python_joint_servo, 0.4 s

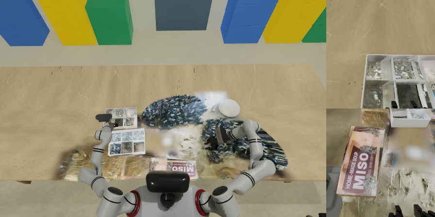R joints 38 66 -97 -57 -77 -98 88, 346 -258 144, -1 57 -82, 100 9 4, 25. L joints -32 -89 86 74 146 65 -194, 542 381 87, 63 8 -78, 8 -100 -4, 26. Camera -97 9 1317, 53 1 -85, 0 -100 -1
right.servo_j([0.659, 1.154, -1.695, -1.000, -1.341, -1.712, 1.539])
right.gripper.move(0.025)
left.servo_j([-0.552, -1.561, 1.501, 1.288, 2.553, 1.143, -3.380])
left.gripper.move(0.026)

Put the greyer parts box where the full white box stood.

right.servo_j([0.664, 1.141, -1.691, -0.956, -1.338, -1.732, 1.498])
right.gripper.move(0.026)
left.servo_j([-0.552, -1.566, 1.501, 1.289, 2.560, 1.133, -3.383])
